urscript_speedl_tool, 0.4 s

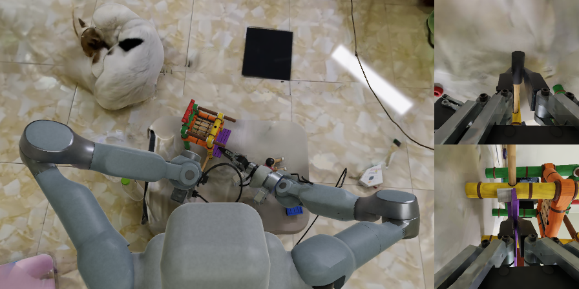R 17 1221 443, -79 10 60, -10 -99 4, 5. L -59 1221 342, 10 96 24, -92 0 39, 13. Camera 1285, 0 94 35, 100 0 0

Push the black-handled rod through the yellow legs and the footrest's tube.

speedl(in_tool([0.002, 0.001, 0.000, 0.00, 0.00, 0.00]), a=5) # right
rq_move(255) # right
speedl(in_tool([-0.026, -0.001, 0.007, 0.00, -0.01, 0.00]), a=5) # left
rq_move(255) # left
